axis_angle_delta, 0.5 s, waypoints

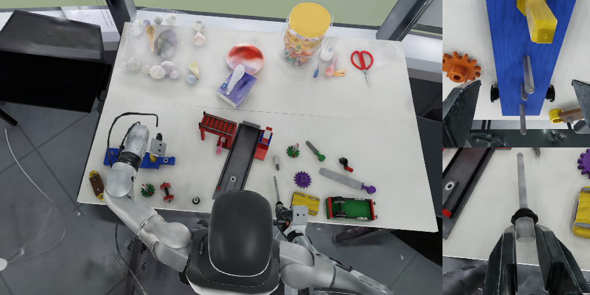R 162 -149 53, 78 27 -56, 14 -96 -25, 15. L 302 342 52, -1 29 -96, -100 -3 1, 77. Camera -41 37 993, 39 2 -92, 9 -100 2

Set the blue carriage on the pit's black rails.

right position: 0.0 0.0 0.0; gripper: 0.2
left position: -0.1 0.9 -3.1; rotation: 0.49 -0.83 0.25 0.2; gripper: 7.8
